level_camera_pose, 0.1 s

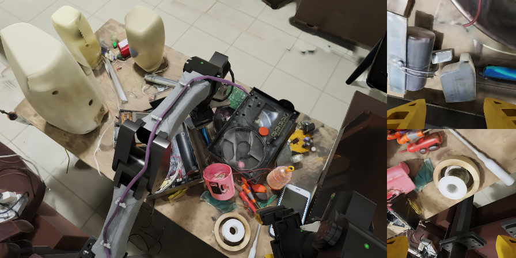R 156 589 19, -33 93 17, 20 25 -95, 71. L 6 701 379, -12 99 11, 41 15 -90, 47. Camera 757, 0 90 43, 100 0 0
R539647255467593517520525405071 L501675345488599511541515410047

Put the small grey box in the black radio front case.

R539647255467593517520525405072 L499677343485599507541513410048
